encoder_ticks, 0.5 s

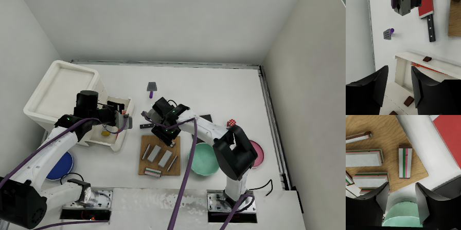R joints 45 107 78 -46 -6 -12, 258 -37 82, 10 24 -97, 84 -54 -5, 47. L joints -14 70 52 -26 30 79, 328 166 203, 48 -64 -60, -77 1 -64, 42. Camera -89 -42 963, 47 0 -88, 3 -100 2
2556,3269,2938,1526,1975,1915,47,1889,2845,2643,1753,2389,2944,42

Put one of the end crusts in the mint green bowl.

2571,3296,2970,1527,2009,1929,48,1889,2845,2643,1753,2389,2944,42
